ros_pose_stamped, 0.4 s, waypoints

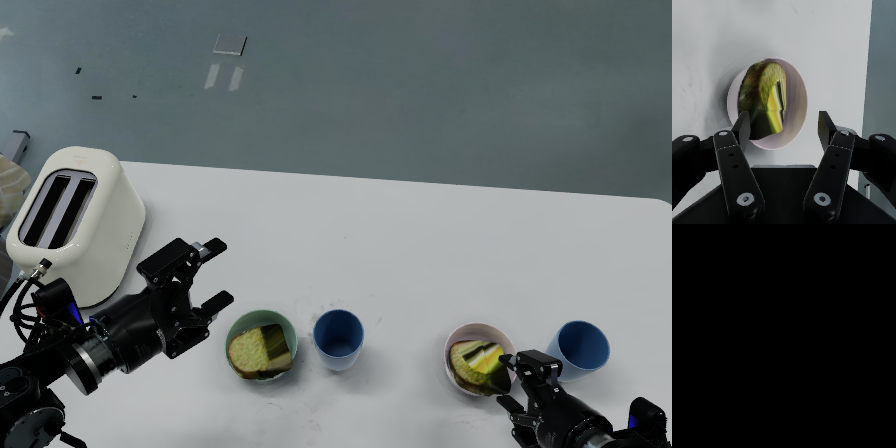R 339 -191 113, 63 34 -70, 73 6 68, 61. L 403 190 280, 74 -62 -27, 34 -1 94, 87. Camera 107 33 911, 51 4 -86, 7 -100 0
right_pose: {position: {x: 0.3393, y: -0.1909, z: 0.1127}, orientation: {x: 0.585, y: 0.712, z: 0.361, w: 0.146}}
right_gripper: {position: 0.0605}
left_pose: {position: {x: 0.4028, y: 0.1897, z: 0.2800}, orientation: {x: 0.682, y: 0.413, z: 0.194, w: 0.571}}
left_gripper: {position: 0.0867}

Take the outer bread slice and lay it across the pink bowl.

right_pose: {position: {x: 0.3172, y: -0.2368, z: 0.1766}, orientation: {x: 0.554, y: 0.677, z: 0.449, w: 0.182}}
right_gripper: {position: 0.0874}
left_pose: {position: {x: 0.4029, y: 0.1892, z: 0.2798}, orientation: {x: 0.682, y: 0.413, z: 0.197, w: 0.570}}
left_gripper: {position: 0.0874}
